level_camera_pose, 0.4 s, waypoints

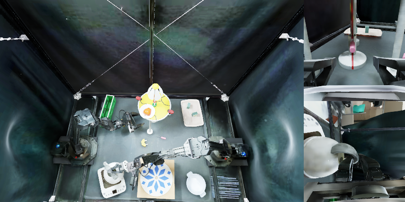R -231 1056 62, -94 9 -33, -9 -100 -3, 14. L -64 1180 422, 93 16 32, 33 0 -95, 66. Camera 1250, 1 90 43, 100 -1 0
R442764265406509467491400497014 L484795355593516532533500405066

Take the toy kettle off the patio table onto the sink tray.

R439765261406508467493400496000 L484794356593514533533500406067
